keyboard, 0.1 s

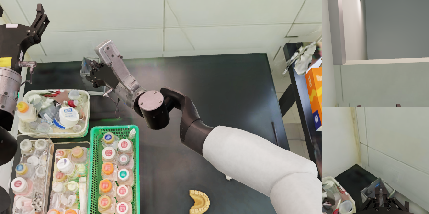R -183 751 498, -66 29 69, 72 0 69, 6. L -265 465 428, 0 -2 100, 100 0 0, 71. Camera 897, 0 90 44, 100 0 0

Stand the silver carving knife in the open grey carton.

R> x6
